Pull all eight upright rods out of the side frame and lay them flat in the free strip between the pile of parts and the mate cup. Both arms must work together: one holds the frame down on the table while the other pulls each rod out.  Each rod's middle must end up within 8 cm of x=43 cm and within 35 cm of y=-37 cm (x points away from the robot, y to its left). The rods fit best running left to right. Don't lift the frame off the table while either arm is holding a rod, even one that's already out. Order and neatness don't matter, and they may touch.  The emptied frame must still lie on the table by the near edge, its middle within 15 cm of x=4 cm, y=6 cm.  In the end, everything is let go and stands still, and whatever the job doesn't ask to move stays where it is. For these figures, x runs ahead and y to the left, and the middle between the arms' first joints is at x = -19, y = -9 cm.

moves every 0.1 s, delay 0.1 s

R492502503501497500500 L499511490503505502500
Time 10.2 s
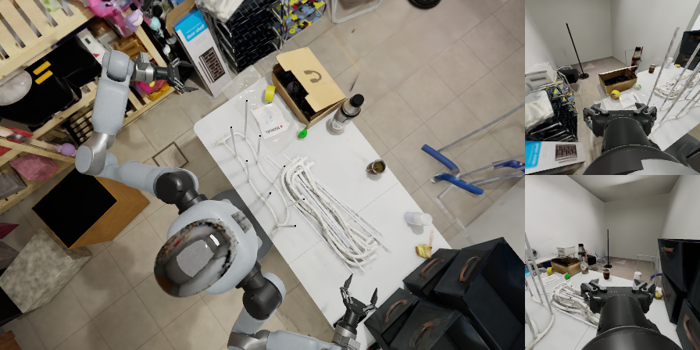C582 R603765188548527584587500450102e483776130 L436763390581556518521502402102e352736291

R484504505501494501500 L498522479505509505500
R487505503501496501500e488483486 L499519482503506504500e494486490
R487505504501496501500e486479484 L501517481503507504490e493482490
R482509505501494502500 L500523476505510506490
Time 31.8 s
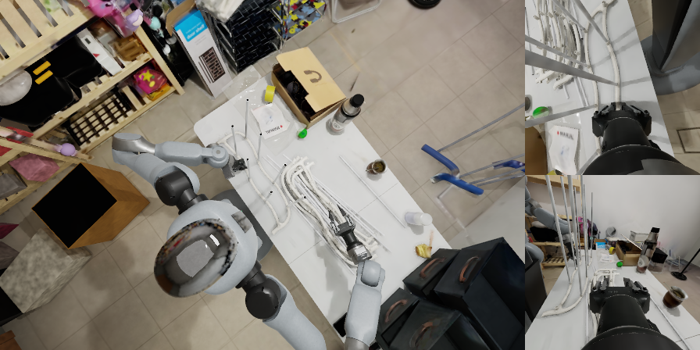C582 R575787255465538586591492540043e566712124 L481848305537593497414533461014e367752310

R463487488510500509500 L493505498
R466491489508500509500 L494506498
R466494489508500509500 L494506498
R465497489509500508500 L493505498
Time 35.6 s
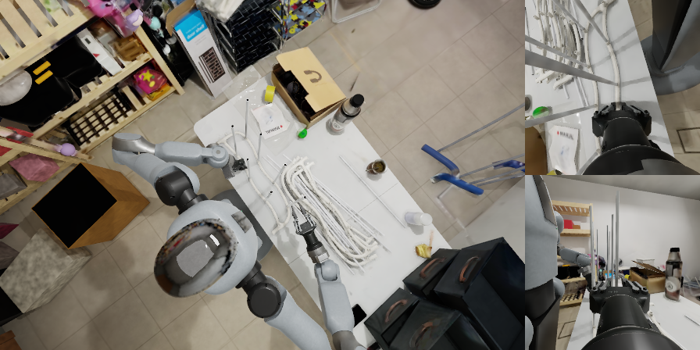C582 R537783260460504592592504540027e572713130 L481848305537593497414533461014e367752310

R496500508500499500474 L494505498
R498500502500499500479 L494505498
R500500500500500500489 L494505498
R500500501500500500492 L493506498
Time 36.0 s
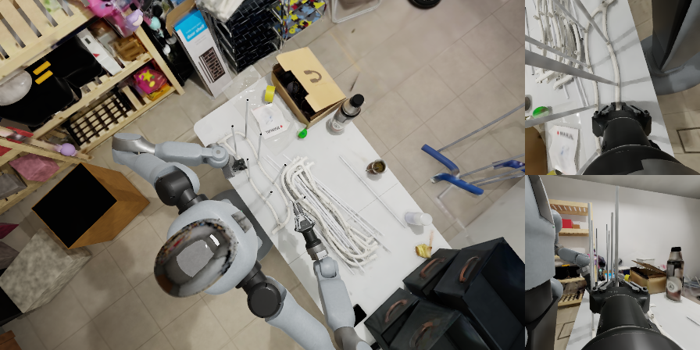C582 R536783262459504591591504541010e573714132 L481848305537593497414533461014e367752310

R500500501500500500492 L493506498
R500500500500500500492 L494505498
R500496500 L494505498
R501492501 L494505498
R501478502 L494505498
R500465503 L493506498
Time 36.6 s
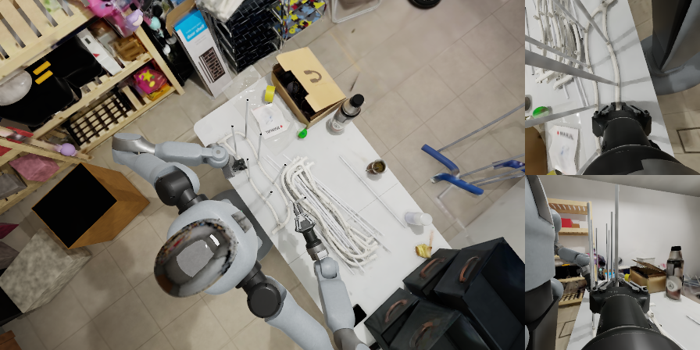C582 R537782261459507591591505541010e569713128 L481847305538593497414534461014e367752310

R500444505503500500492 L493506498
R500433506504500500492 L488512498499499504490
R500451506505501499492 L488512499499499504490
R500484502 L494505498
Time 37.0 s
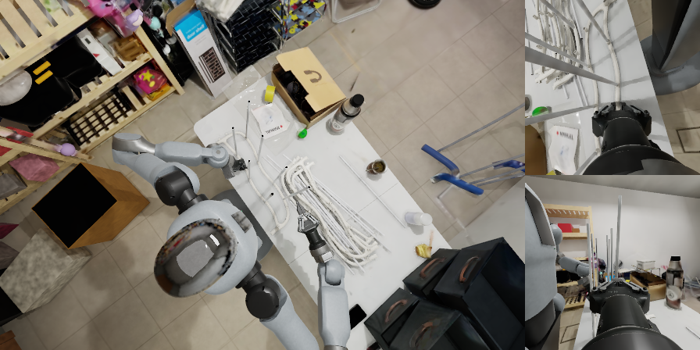C582 R537762263459504591591504541000e559714118 L481848305537593497414533461014e367752310

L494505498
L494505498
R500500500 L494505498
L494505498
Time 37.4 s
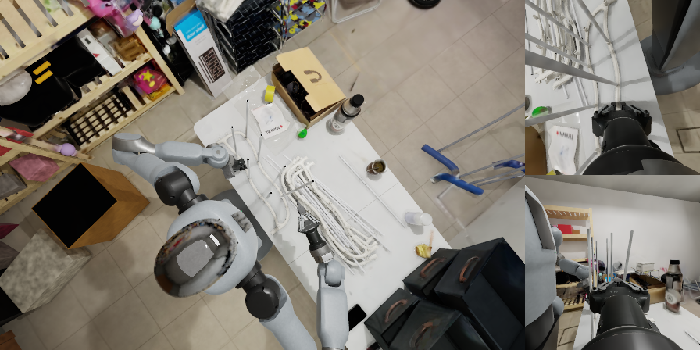C582 R536762263459504591591504540000e557715117 L481848305537593497414533461014e367753310

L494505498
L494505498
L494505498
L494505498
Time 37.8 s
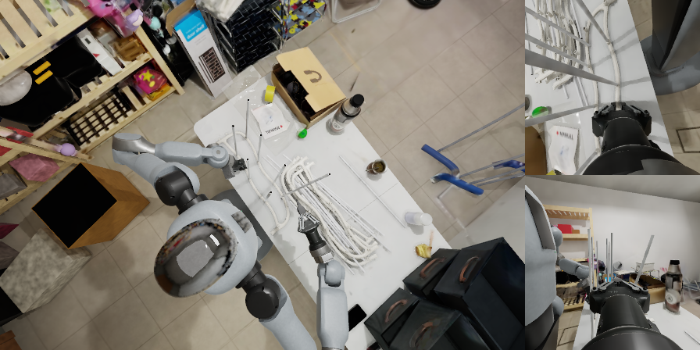C582 R536762263459504591591504540000e557715116 L481848305537593497414533461014e367753310

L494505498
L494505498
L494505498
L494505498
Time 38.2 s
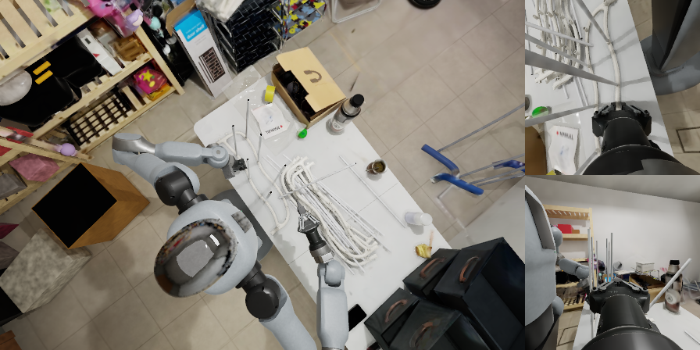C582 R536762263460504591591504540000e557715116 L481848305537593497414533461014e367753310

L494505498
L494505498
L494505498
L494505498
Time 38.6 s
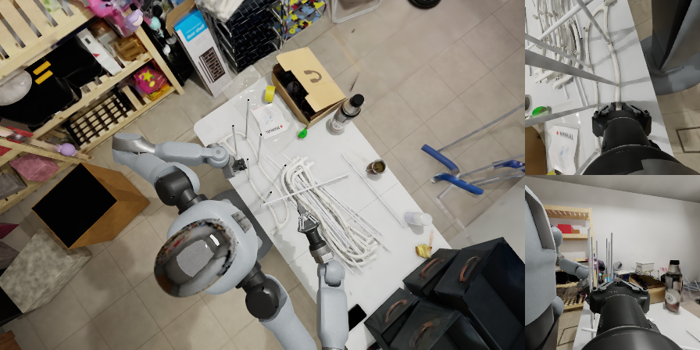C582 R536762263460504591591504540000e557715116 L481848305537593497414533461014e367753310

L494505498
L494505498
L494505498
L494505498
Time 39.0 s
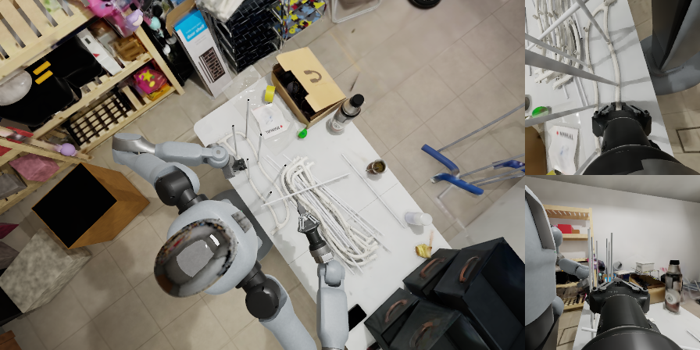C582 R536762263460504591591504540000e557715116 L481848305537593497414533461014e367753310

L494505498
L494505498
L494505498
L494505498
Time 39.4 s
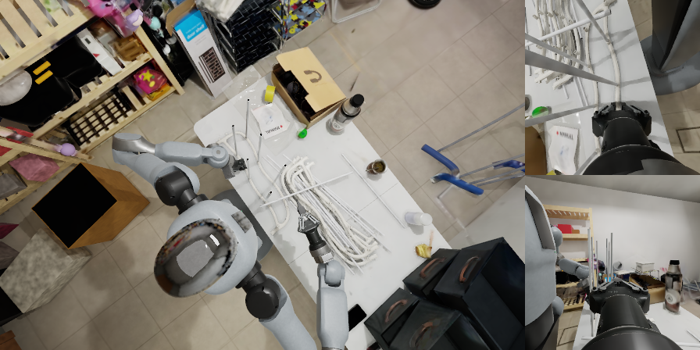C582 R536762263460504591591504540000e557715116 L481848305537593497414533461014e367753310

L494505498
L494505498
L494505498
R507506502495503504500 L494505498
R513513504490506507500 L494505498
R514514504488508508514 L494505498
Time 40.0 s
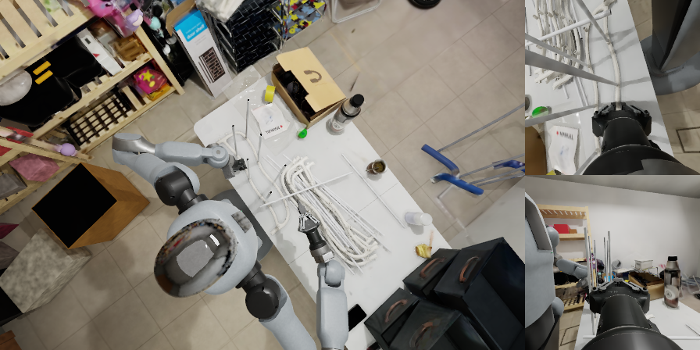C582 R539765264463509593593512536000e556715116 L481848305537593497414533461014e367753310

R513512503487509509506 L494505498
R512512502487509509505 L494505498
R511512503488509508500 L494505498
R510512503488509509500 L494505498
